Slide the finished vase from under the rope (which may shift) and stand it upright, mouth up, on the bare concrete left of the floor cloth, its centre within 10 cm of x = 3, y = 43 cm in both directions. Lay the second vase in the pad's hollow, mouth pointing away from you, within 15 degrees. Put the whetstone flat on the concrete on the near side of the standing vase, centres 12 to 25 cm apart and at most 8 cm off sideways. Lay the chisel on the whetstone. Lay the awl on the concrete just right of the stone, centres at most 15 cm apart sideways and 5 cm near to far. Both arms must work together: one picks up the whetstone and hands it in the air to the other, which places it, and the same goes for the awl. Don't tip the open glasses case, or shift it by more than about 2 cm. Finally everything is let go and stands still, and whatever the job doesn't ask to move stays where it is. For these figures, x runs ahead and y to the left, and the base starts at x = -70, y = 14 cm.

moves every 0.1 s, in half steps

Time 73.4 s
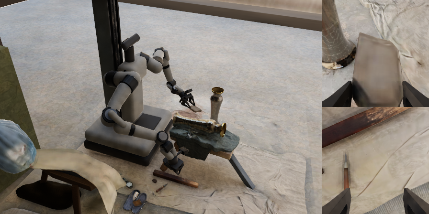C534 R516808533515598512571498430051e433717542 L559816710558546433424502435048e496719744

R466536507503500503500 L484532535497490503490
R464542506 L490540543497488503490
R457548507503502501500 L490548554499486503490
R461540505 L490534534499490503490
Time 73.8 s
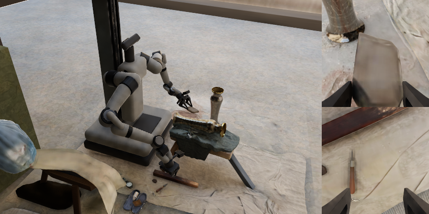C534 R511815534515598513571498430051e430718542 L555825719562548437429499430048e491727743

R460540503502502504491 L496540523
R458546504502500504491 L503552523
R454550504502502504495 L503564529499496498490
R458542504 L494550511
